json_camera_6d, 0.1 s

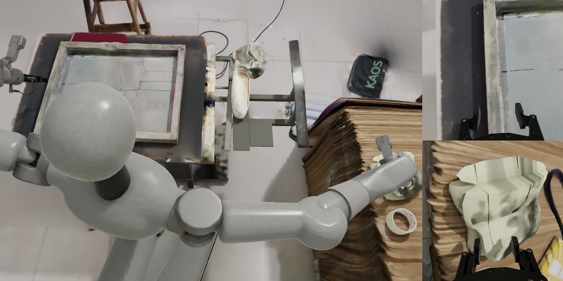R 656 145 1149, 48 21 85, 86 -31 -41, 45. L -691 -240 1281, 2 -9 100, 100 4 -2, 53. Camera 1227, 0 -39 -92
{"right": {"position": [0.656, 0.145, 1.149], "rotation": [-0.180, -0.928, 0.325, 0.859, -0.310, -0.408], "gripper": 0.045}, "left": {"position": [-0.691, -0.240, 1.281], "rotation": [0.041, -0.995, -0.091, 0.999, 0.043, -0.017], "gripper": 0.053}}

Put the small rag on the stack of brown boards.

{"right": {"position": [0.656, 0.145, 1.149], "rotation": [-0.180, -0.928, 0.327, 0.859, -0.310, -0.408], "gripper": 0.046}, "left": {"position": [-0.691, -0.240, 1.281], "rotation": [0.041, -0.995, -0.092, 0.999, 0.043, -0.018], "gripper": 0.053}}
